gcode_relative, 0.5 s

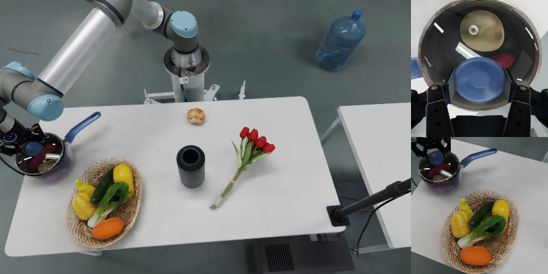R 735 -241 126, -1 0 -100, 86 -50 -1, 59. Camera 855 470 960, -44 -18 -88, -40 91 1

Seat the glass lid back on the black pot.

G91 G1 X0.0 Y-0.1 Z-3.0 A0.0 B0.0 C0.0 S87.6
